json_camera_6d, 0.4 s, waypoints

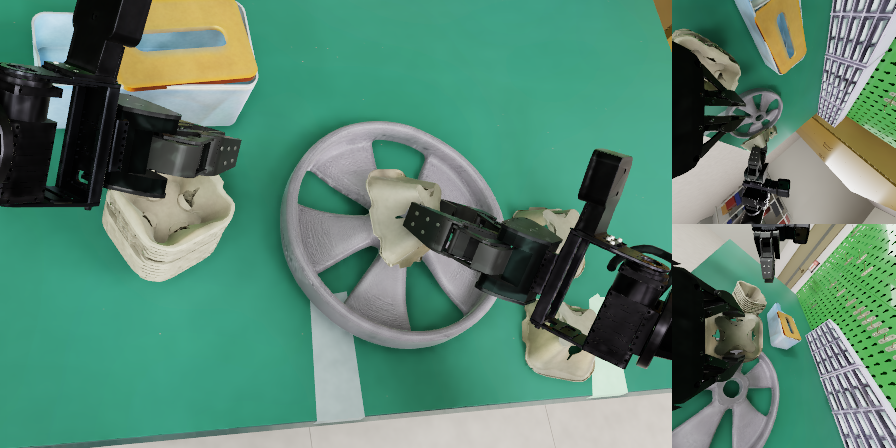R 95 -10 871, -78 -42 46, 53 -6 85, 62. L -107 -69 774, 57 -4 82, 78 34 -53, 15. Camera 887, 33 -41 -85
{"right": {"position": [0.095, -0.010, 0.871], "rotation": [0.330, -0.903, -0.273, 0.528, -0.063, 0.847], "gripper": 0.062}, "left": {"position": [-0.107, -0.069, 0.774], "rotation": [0.252, -0.941, -0.227, 0.779, 0.337, -0.529], "gripper": 0.015}}

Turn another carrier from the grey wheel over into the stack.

{"right": {"position": [0.047, -0.051, 0.816], "rotation": [0.551, -0.818, 0.166, 0.066, 0.241, 0.968], "gripper": 0.047}, "left": {"position": [-0.085, -0.083, 0.761], "rotation": [-0.285, -0.956, -0.074, 0.624, -0.127, -0.771], "gripper": 0.014}}
